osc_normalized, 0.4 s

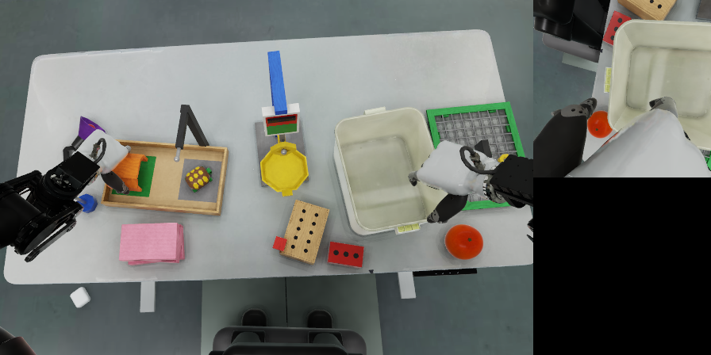R 341 -262 132, -18 9 -98, 95 28 -15, 60, tips 42 85 228, 50 164 224, 11 109 168, -6 123 161, -22 138 155. L 440 378 -6, -3 14 -99, 100 7 -2, 78, tips -59 70 231, -66 171 222, -16 105 170, 1 120 164, 17 134 159. Camera 160 -10 869, 29 5 -96, 1 -100 -5

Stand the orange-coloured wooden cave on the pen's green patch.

[0.000, 0.000, 0.000, 0.000, 0.000, 0.000, -0.26, 0.000, 0.000, 0.000, 0.000, 0.000, 0.000, 0.000, 0.000, 0.000, 0.000, 0.000, 0.000, 0.000, 0.000, 0.000, -0.005, 0.004, -0.074, 0.000, 0.000, 0.000, -0.29, 0.000, 0.000, 0.000, 0.000, 0.000, 0.000, 0.000, 0.000, 0.000, 0.000, 0.000, 0.000, 0.000, 0.000, 0.000]
